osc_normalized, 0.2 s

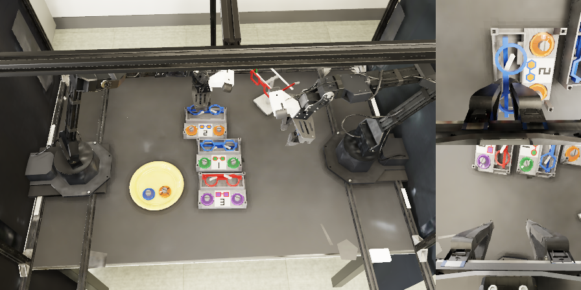R -31 -192 228, -5 35 -94, 99 10 -1, 51. L 203 37 69, -1 -17 -98, -100 6 1, 8. Camera -628 38 1175, 52 -3 -86, -5 -100 0

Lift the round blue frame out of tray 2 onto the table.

[0.000, 0.000, 0.000, 0.000, 0.000, 0.000, -0.63, -0.056, 0.121, 0.131, 0.004, 0.006, 0.076, 1.00]
